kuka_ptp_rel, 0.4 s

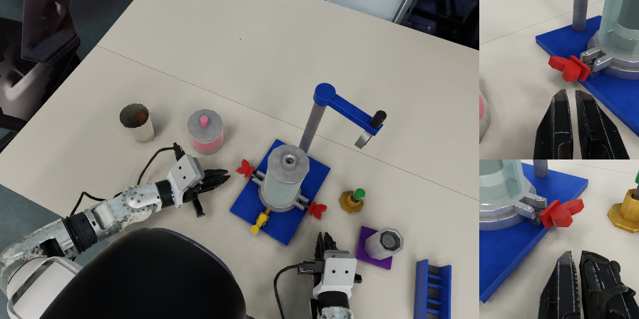R joints 1 -33 17 -18 27 10 5, 285 -105 32, 83 47 -30, 49 -87 0, 7. L joints -3 49 -20 -13 -35 0 -8, 291 121 40, 80 -54 -26, -56 -83 1, 6. Camera 92 -37 697, 34 21 -92, 52 -85 0

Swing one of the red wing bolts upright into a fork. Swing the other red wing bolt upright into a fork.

R: GRIP(6.8)
L: PTP_REL {A1 0.70, A2 -0.21, A3 -0.08, A4 -0.98, A5 0.31, A6 2.26, A7 2.91}
L: GRIP(5.3)
